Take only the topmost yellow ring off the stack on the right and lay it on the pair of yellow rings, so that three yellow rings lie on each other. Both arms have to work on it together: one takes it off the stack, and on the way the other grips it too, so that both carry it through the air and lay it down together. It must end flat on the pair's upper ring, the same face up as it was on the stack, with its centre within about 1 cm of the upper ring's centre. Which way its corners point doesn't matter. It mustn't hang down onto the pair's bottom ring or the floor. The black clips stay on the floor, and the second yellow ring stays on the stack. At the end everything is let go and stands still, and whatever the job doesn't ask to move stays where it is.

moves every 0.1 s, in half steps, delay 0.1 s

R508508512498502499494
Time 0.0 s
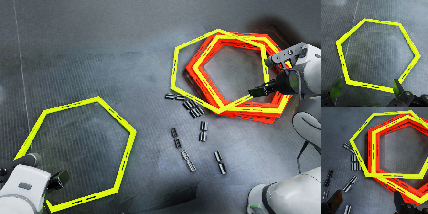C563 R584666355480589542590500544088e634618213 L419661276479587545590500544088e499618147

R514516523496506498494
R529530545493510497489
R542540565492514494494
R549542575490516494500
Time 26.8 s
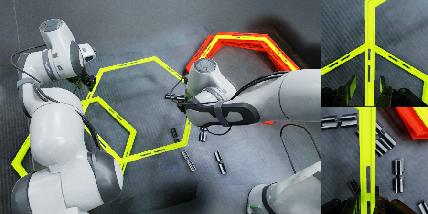C563 R531728356499600498597500475024e596592285 L417710381500600501597500476046e451626267

L508560523497502497500
L507570520
L506574518
L504564512
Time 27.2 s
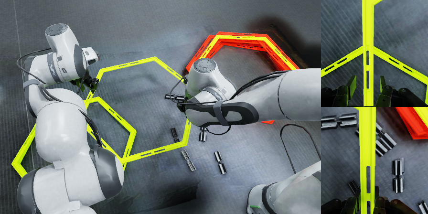C563 R531729357499600498597500475024e595593285 L417720383500600499597499476046e450631270

L503552508
L502534505501500498495
L503522503501500498495
L504510502501500498489
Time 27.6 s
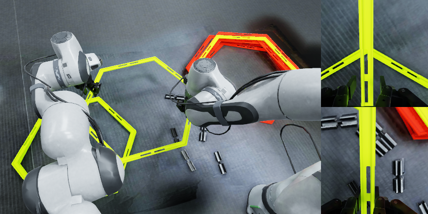C563 R531729357499600498597500475024e595593285 L417727384500600499597499475041e450634272

L504502502501498498493
L504500500501498498495
L504498500
L504498500
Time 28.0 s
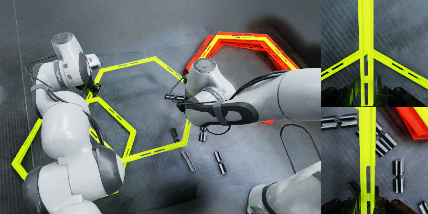C563 R531729357499600498597500475024e595593285 L417728384500600499597499475034e450635272

L504500500
L504500500
L504500500
L504500500
L504500500
L504500500501498498466
L504500500501498498467
L504500500501498498469
L508500497499500497477
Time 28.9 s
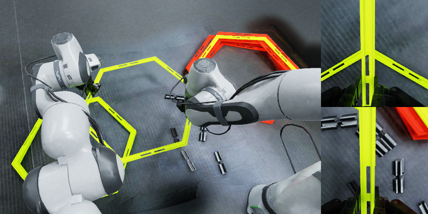C563 R531729357499600498597500475024e595593285 L417728385500600500597500475024e450635272

L508500497499500497477
L508500497499500497477
L508500497
L508500497
L508500497
L508500497
R490500494 L499502493
R481502488 L490504487
R456508475503500499490 L464510472502498496490
R433514463 L442514458
R438514468 L446512462
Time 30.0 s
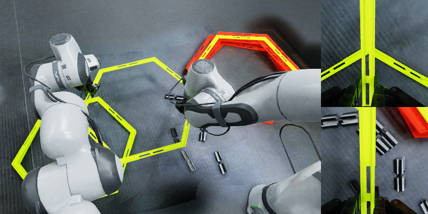C563 R528729354500600499597500475024e594593285 L414729383501600499597499475024e448635271

R430516466 L438510457
R427518467 L434508455
R420520464 L428510450505498498490
R413522459503498499490 L419512445505498498490
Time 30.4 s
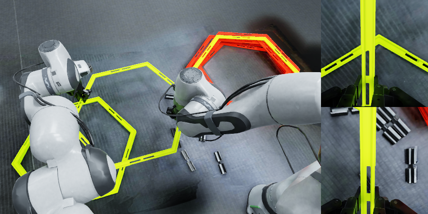C563 R518731348500600500597500475024e591594287 L404732377501600499597499475024e444634269

R409522458 L415512443507498499490
R409524458 L415512443507498499490
R409524458 L415510443507498499490
R409524458 L415510443505498498490
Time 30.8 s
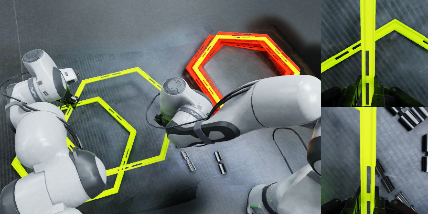C563 R505734341500600501597500475024e585596289 L391735370502600500597498476024e439632266

R409524458500498500490 L415510443505498498490
R409526458 L416510446507498499490
R409526458 L416510446507498499490
R409526458501500498490 L416510446507498499490
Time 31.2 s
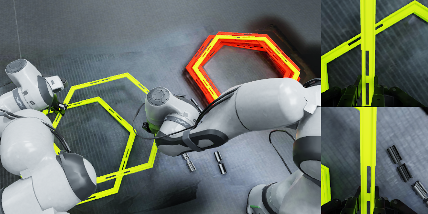C563 R493736334500600502597501476024e578599291 L379738362502600501597498476024e434632263

R409528458 L416512446507498499490
R407528457 L416514446
R409528458500500496490 L416516446
R409530458 L418520448
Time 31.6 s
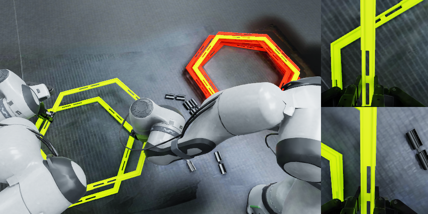C563 R482739328499600503597501477025e572603292 L367740356502600502597498477024e430632261

R411532459 L419524451
R416532463 L425524456
R436528478 L444518472
R444528483 L456518482
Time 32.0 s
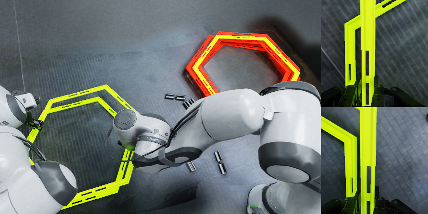C563 R470742321500600504597501478025e565607293 L355743347502600503597498477024e425634258

R452528491 L463518489
R457528493 L467518491
R459526494 L471518492
R465522496 L475516492
